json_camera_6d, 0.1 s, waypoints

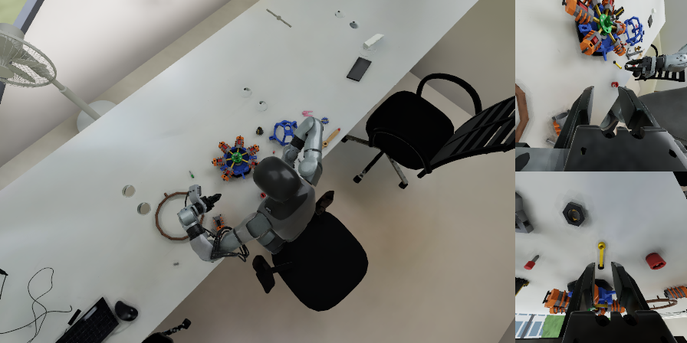R 72 15 1242, -25 25 94, -23 92 -31, 22. L -176 107 1105, 54 -36 76, 73 -25 -64, 35. Camera 1235, -1 -30 -95
{"right": {"position": [0.072, 0.015, 1.242], "rotation": [0.940, 0.293, 0.175, -0.230, 0.923, -0.307], "gripper": 0.022}, "left": {"position": [-0.176, 0.107, 1.105], "rotation": [-0.421, -0.899, -0.123, 0.729, -0.254, -0.635], "gripper": 0.035}}

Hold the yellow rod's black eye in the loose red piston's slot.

{"right": {"position": [0.074, 0.015, 1.243], "rotation": [0.941, 0.299, 0.160, -0.241, 0.922, -0.303], "gripper": 0.021}, "left": {"position": [-0.176, 0.107, 1.106], "rotation": [-0.426, -0.897, -0.120, 0.729, -0.262, -0.632], "gripper": 0.034}}
